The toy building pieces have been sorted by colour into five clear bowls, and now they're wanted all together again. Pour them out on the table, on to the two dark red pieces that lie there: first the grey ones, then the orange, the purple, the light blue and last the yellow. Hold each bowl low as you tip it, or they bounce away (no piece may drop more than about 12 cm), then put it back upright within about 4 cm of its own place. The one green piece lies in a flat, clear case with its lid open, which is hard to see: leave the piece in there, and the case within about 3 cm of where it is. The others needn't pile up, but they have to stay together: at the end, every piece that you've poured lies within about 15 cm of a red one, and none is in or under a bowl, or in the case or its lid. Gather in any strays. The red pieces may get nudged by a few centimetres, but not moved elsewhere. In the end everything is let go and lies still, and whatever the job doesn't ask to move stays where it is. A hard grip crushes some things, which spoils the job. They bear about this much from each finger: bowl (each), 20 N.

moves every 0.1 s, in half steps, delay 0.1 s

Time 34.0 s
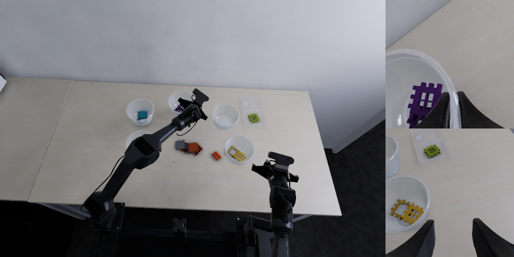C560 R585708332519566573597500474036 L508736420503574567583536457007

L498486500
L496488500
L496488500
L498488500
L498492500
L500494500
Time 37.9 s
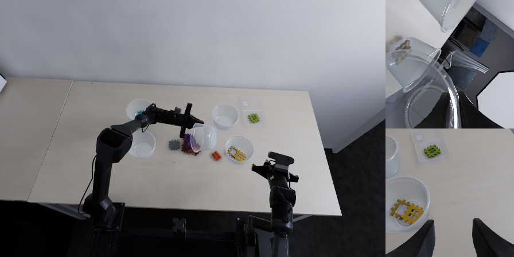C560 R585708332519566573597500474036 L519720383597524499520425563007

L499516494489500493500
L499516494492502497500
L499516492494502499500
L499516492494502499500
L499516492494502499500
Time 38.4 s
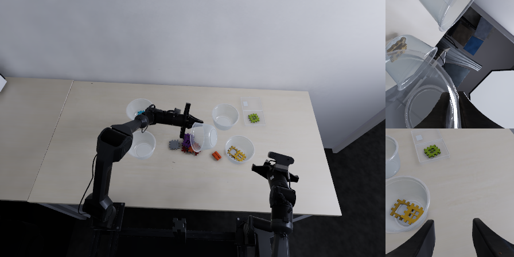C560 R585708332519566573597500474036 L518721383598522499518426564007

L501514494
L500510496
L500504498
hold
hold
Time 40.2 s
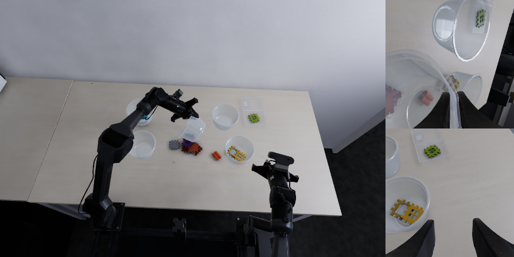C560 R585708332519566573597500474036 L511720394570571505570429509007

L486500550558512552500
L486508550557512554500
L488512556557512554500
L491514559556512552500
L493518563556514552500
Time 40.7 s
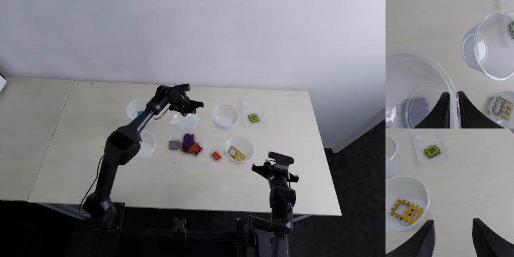C560 R585708332519566573597500474036 L508722402545586524589459480007

L497518565556514552500
L500520566558516552500
L500520568558516552500
L504522568556518550500
L506526568554518548500
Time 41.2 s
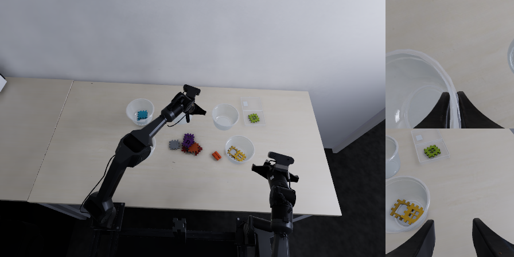C560 R585708332519566573597500474036 L506732413512586550591510460007

L510532555547516537500
L513536543537514526500
L515534528525510511500
L516532516516506502500
L517520510512504497500
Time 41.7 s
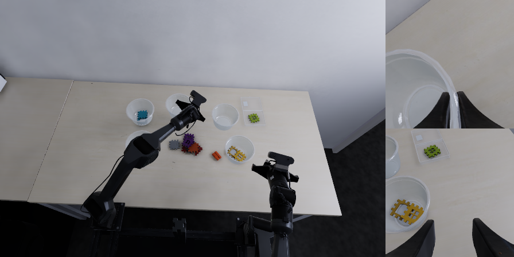C560 R585708332519566573597500474036 L504743419500577564583536457007

L519510508510504497500
L519500508510504497500
L517500506508504497500
L517500504506504497530
L516500502506506497530
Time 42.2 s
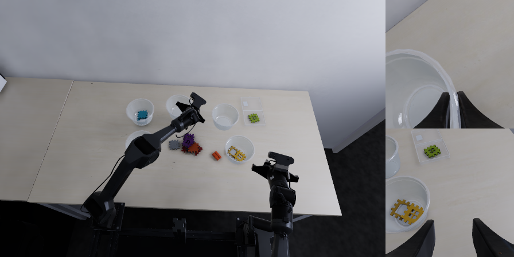C560 R585708332519566573597500474036 L505745420500575566583536458013

L516498502506506497518
L519492504507504495500
L519486506507504495500
L515488504506504495500
L510492503
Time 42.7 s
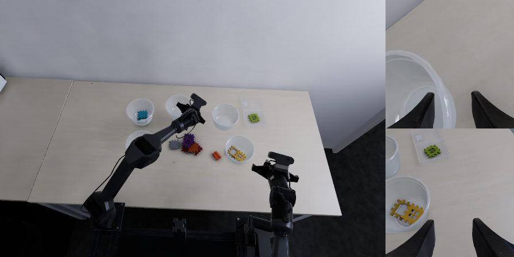C560 R585708332519566573597500474036 L506746420502575567583536458036

L506494503
L502496502
L500496500
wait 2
L504478500
L506460497
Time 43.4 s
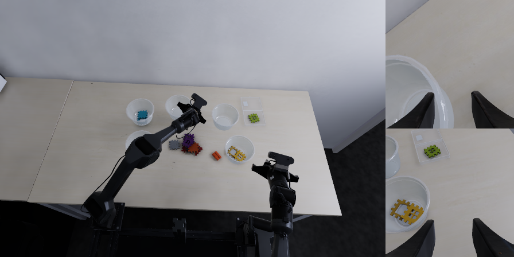C560 R585708332519566573597500474036 L507745420503574567583536457036

L499424490500498502500
L490400479
L446408468498492500500
L407428460498486498500
L374470454496484498500
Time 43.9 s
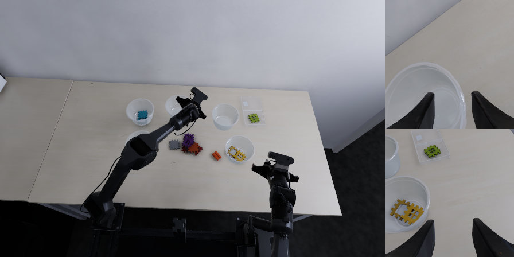C560 R585708332519566573597500474036 L504730417502573568583537459036

L351498461498482500500
L341512464500482500500
L341516462502484500500
L355514462504486500500
L369512463504488498500
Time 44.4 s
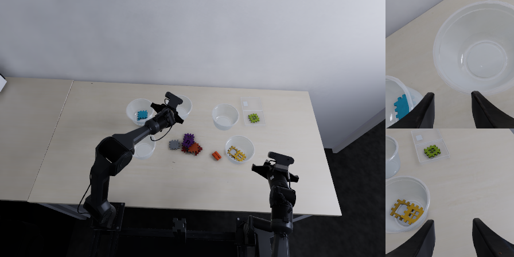C560 R585708332519566573597500474036 L471729406493574567588537468036

L404508473502492498500
L433506480502494498500
L463502490
L479500496
L490500499
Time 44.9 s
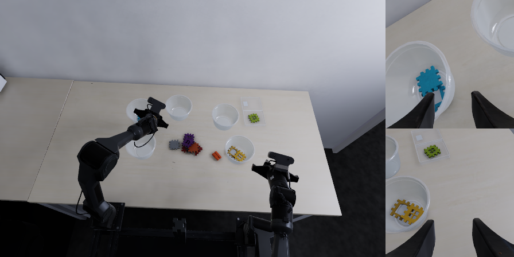C560 R585708332519566573597500474036 L458730401492573568589536472036

L490500499
L488500499
L488502499
L490502499
L494502499
hold
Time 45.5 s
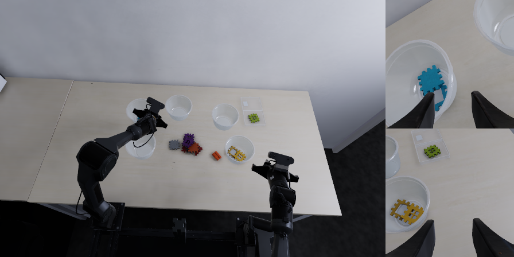C560 R585708332519566573597500474036 L457730401491573567589536472036

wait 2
L497510512
L495520525
L492538539
L494550551
L496554555
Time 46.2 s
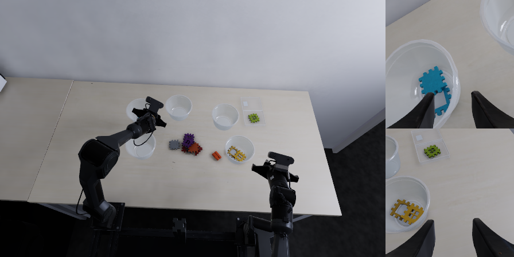C560 R585708332519566573597500474036 L455735406491573567589536473036

L498552555
L501540542
L502530532
L504518520502502498470
L506510513502502498470
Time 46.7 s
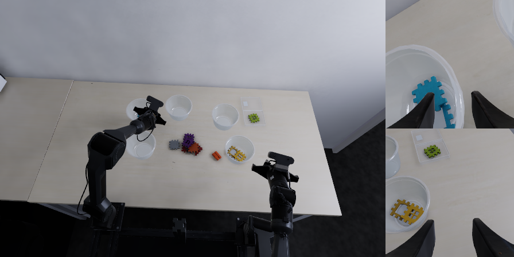C560 R585708332519566573597500474036 L454742413491573567589536473029

L505506509500502500485
L505504506
L503502506
L502504504
L502490502
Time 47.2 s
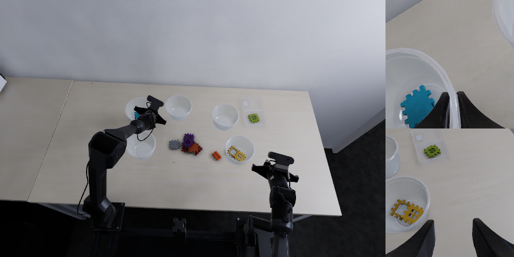C560 R585708332519566573597500474036 L455743414492573568589536472007

L502476498
L502458498
L500442498
L500442500
L498452498
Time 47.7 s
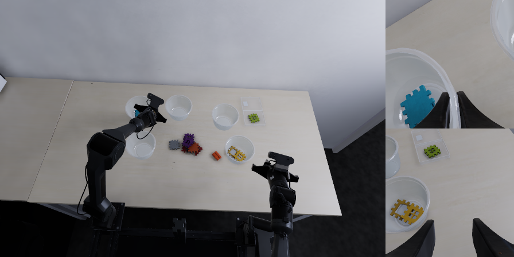C560 R585708332519566573597500474036 L456737414493574567589535471007

L498470498
L498482498
L498488498
L498488498
L498488498
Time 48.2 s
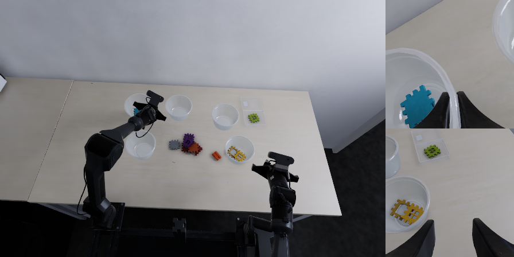C560 R585708332519566573597500474036 L455734414492574567589536471007

L498490498
L500494500
hold
hold
hold
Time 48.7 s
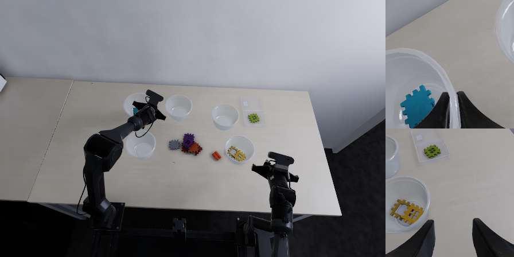C560 R585708332519566573597500474036 L455733414492574567589536472007

L511490493501498494500
L520480486501498490500
L540460465499494478500
L563450448498492468500
L583446430495492456500
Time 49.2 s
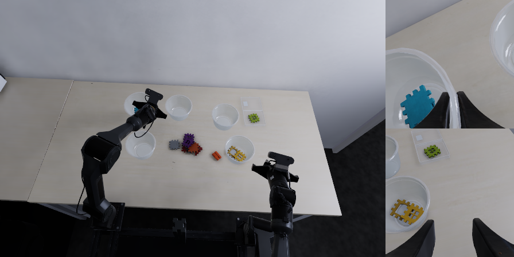C560 R585708332519566573597500474036 L458728412495573568592529475007

L594446421492490451500
L601456416490488445500
L603462416489488443500
L607476419487490441500
L610484425487492439500
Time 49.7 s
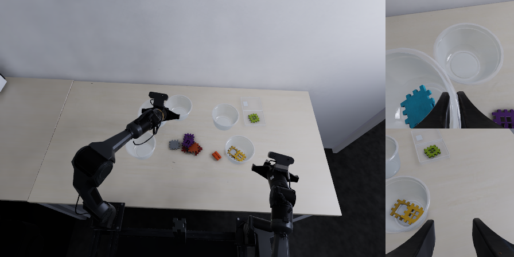C560 R585708332519566573597500474036 L479715395518573566598491484007

L617490434486492435500
L620494440486492433500
L617498448486494431500
L613502453488496431500
L602504462488496429500
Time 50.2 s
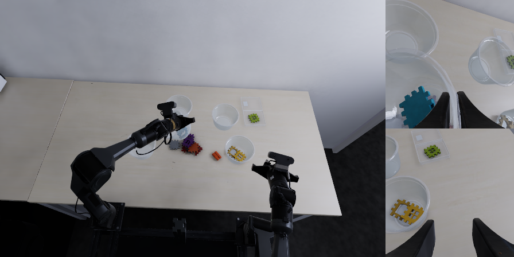C560 R585708332519566573597500474036 L501713384546564562584447493007

L595508465486498427500
L575512473484498431500
L560512477482498432500
L540510483483500438500
L526508485487502443500
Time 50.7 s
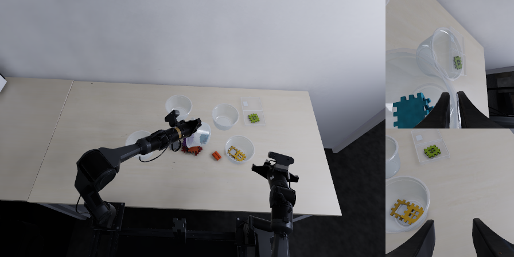C560 R585708332519566573597500474036 L515714379567544559553415503007

L513508488488500447500
L502508496488498451500
L492508499487498453500
L488508501485498453500
L484510500485498455500
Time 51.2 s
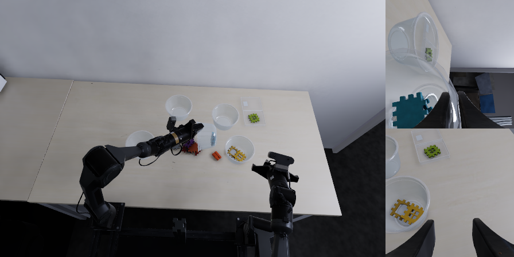C560 R585708332519566573597500474036 L516715378579522558518402512007

L482512500487498455500
L480512498487498457500
L478512501487498459500
L482510500488498467500
L486508500491498475500
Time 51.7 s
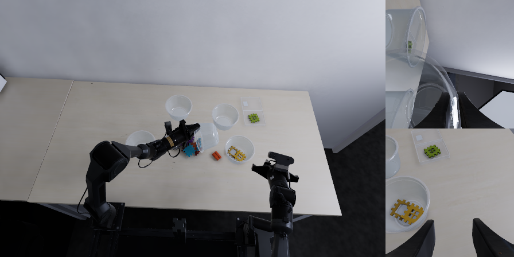C560 R585708332519566573597500474036 L513716378581504558490403521007

L490508497494498485500
L492508499497498492500
L494510499
L496512498
L496512496
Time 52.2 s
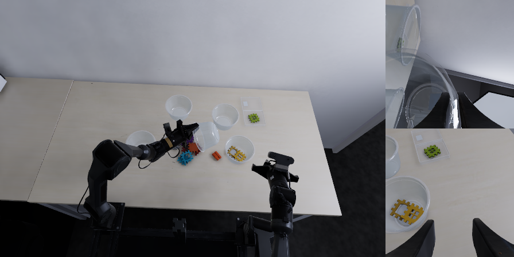C560 R585708332519566573597500474036 L513715378581500559484404522007

L496512496
L498512498
L498506498
hold
hold
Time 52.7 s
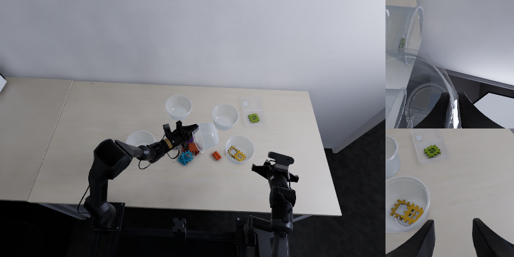C560 R585708332519566573597500474036 L512717378581501559484404523007

hold
hold
L496498504501500508500
L491496507504500516500
L479492512510496535500
L472486515518496550500
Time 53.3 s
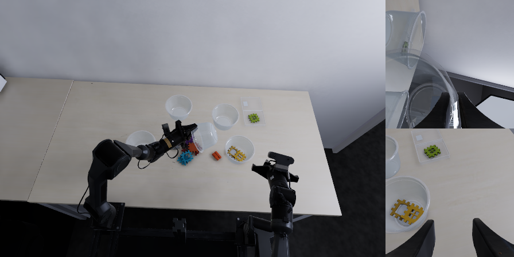C560 R585708332519566573597500474036 L510717379579505561490403522007

L464484518521496564500
L456484521522496572500
L452484524523498576500
L448484524523498578500
L445486527523498580500
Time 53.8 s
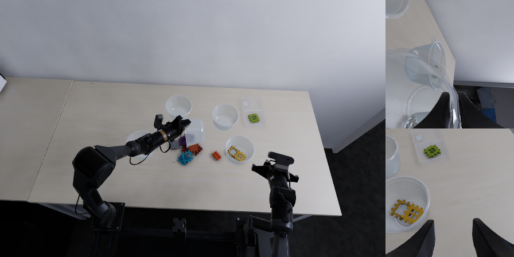C560 R585708332519566573597500474036 L500714383569532565534407510007

L441486527521500580500
L435486530517502581500
L431484532515502581500
L426488537515504581500
L422492539511508581500
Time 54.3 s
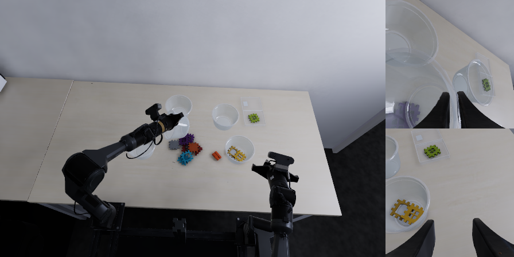C560 R585708332519566573597500474036 L488713390545556570578438500007

L418504544509512579500
L417518548507514578500
L416538556503516578500
L417548562503518578500
L417556564503520578500
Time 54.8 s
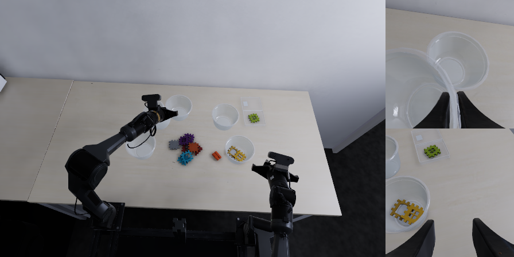C560 R585708332519566573597500474036 L474716399522569569597479491007

L417560566503520576500
L421568564500520572500
L425572561500520566500
L443570545500516550500
L459564531502512536500
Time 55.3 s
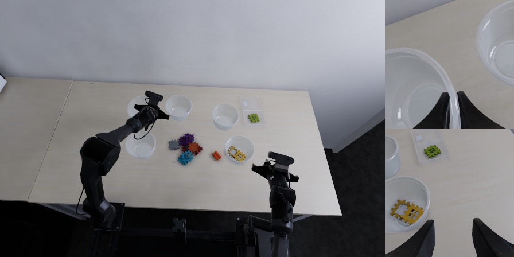C560 R585708332519566573597500474036 L458734411496575566593527474007

L478548519502506520500
L489540511503502510500
L493530505
L494522503
L494510503
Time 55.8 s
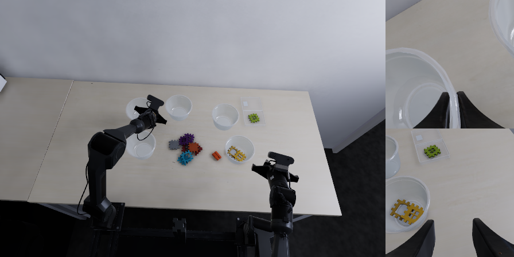C560 R585708332519566573597500474036 L456743413493574567590534472007

L494504505
L494502503500500504530
L494504501500500504530
L494502501500500504517
L494500501
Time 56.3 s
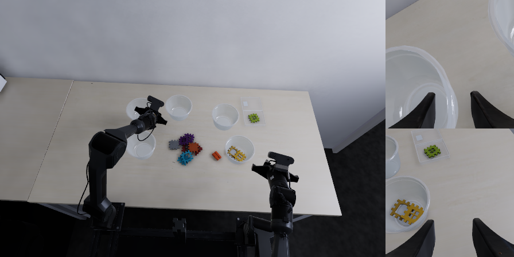C560 R585708332519566573597500474036 L456743413493574567590534472036

L494500503
L494500501
L494500501
L494498501
L496500500
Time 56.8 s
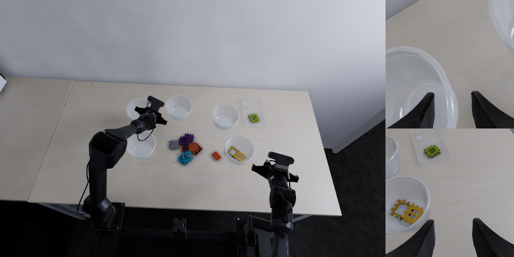C560 R585708332519566573597500474036 L456743414493573568589535471036

hold
R489506507496496498500 L500484500
R478512515492490497500 L502466500
R453524532483482492500 L503428490
R435536546475478489500 L504390479501498494500
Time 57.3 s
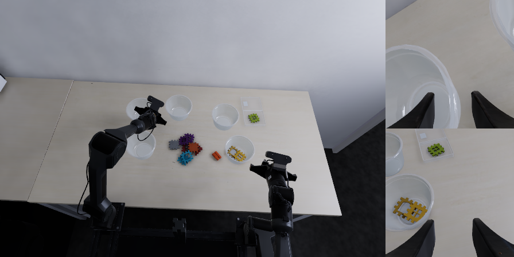C560 R581710334516568571598498480036 L455741413491574566589536471036

R412544556474478481500 L480380450500494486500
R400548560473478477500 L457388422499490478500
R390552561478482470500 L432414397499486476500
R386554559484484468500 L412436385499484474500
R392558555490490467500 L408450380501482474540
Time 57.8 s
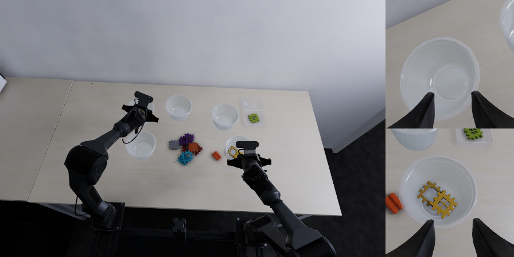C560 R558721346515579560598480501036 L444720397494575566594526479036

R401556550496494468500 L412452381503482473540
R432544538499498474500 L416456383509482475540
R459532529502500480500 L418458383511480477529
R484516518503502488500 L420464380514478478515
R497504510503502492500 L422466378516476480500
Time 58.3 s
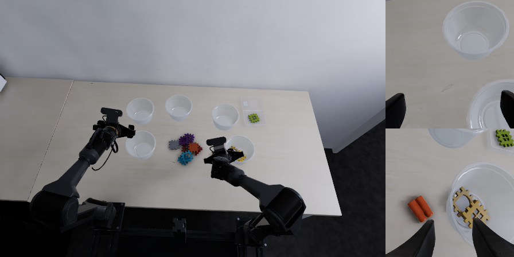C560 R543731352523577559594466508036 L425713373495574567599512494097

R503498506502502496500 L430474383516474482500
R504498504 L441478392516474484500
R504498504 L461486422513482488500
R504498504 L478490446509488493500
R504498504 L493490475508496497500
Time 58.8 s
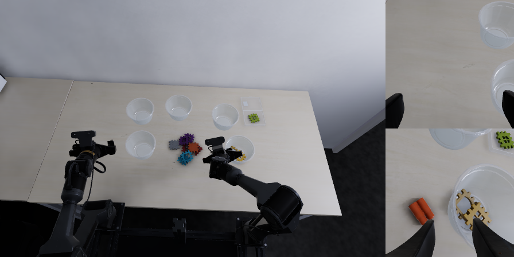C560 R543731353524577559594465507036 L410708350488567573599501515098

L501492490
L504494500
L504494502
L504494502
L504494502
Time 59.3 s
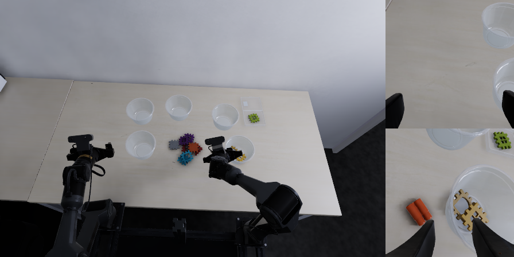C560 R543731353525576559593464507036 L410707348488566574599501515098

L504494502
L502496502
L500496502
hold
hold
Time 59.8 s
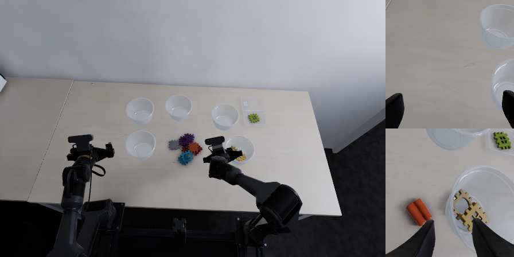C560 R543731353525576559593464507036 L410707348489566574599500515098

hold
hold
R503510508
R508520515500502498500
R513538529
R515550541
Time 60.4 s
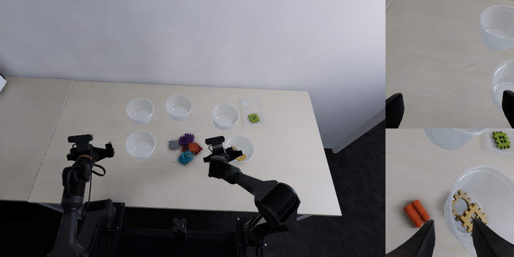C560 R544733355527576559593463506036 L410707348489566575599500515098

R515554543
R515554541
R512544531
R509534523
R505520511500498502470
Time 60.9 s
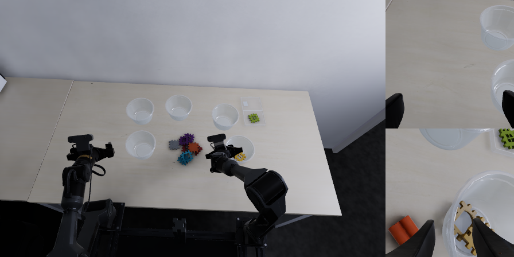C560 R548743363527576559592462506036 L410707348489566575599500515098

R502510504500498502470
R500504500498498502485
R502506498
R502506496
R502504496
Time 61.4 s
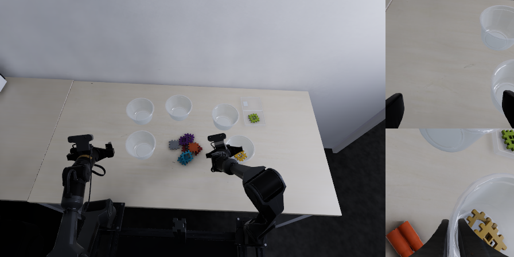C560 R548744364526576560593463506007 L410707348489566575599500515098

R502490496
R501476494
R500456496
R500438500
R500440502
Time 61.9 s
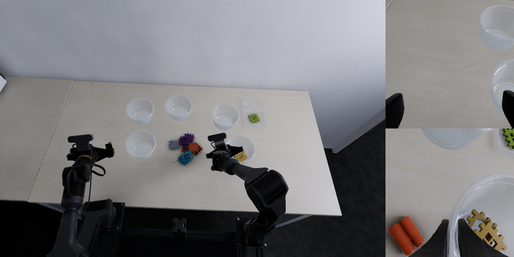C560 R548740363526577558593464507007 L410707348489566575599500515098

R502452502
R502470502
R502480502
R500484502
R500484502
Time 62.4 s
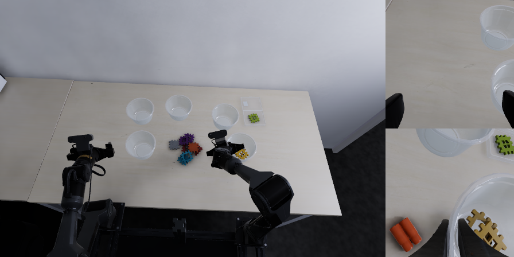C560 R548736363526577558593463508007 L410707348489566575599500515098

R500484502
R500484504
R500488502
R500492502
hold
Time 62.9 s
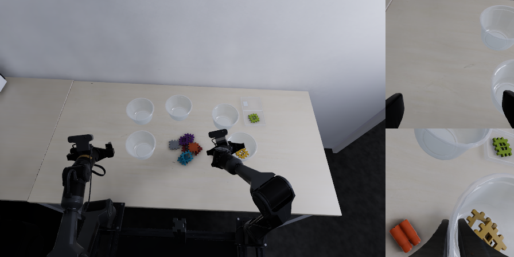C560 R548735363526577559593463507007 L410707348489566575599500515098

hold
hold
hold
R488494501503502508500
R478486503504502516500
R451472508508504531500
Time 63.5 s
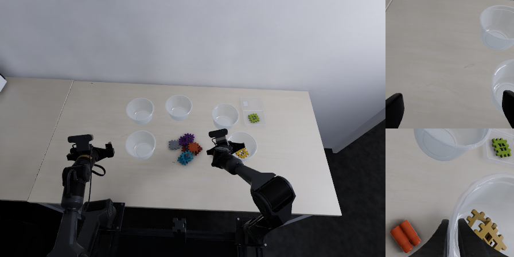C560 R547733364525577559594465505007 L410707348489566575599500515098

R427460510511504545500
R405454515513506559500
R393450516512506567500
R387452517510506571500
R385452517510506573500
